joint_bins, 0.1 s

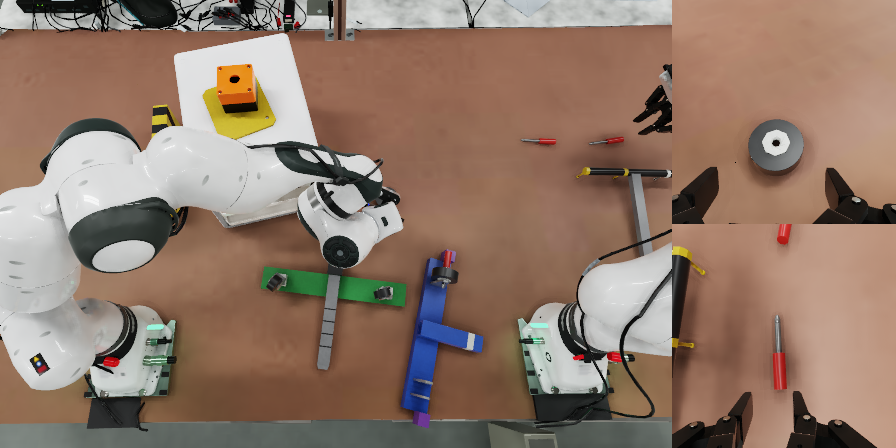R joints -22 34 -12 -99 20 122 -138, 551 -832 88, -2 25 -97, 100 6 -1, 38. L joints -56 35 -12 -111 94 151 -119, 322 -94 64, 59 -32 -74, -48 -88 0, 89. Camera -98 20 1039, 36 0 -93, -1 -100 -1

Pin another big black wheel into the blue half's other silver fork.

128 128 128 128 128 128 128 108 128 128 128 128 128 128 128 254
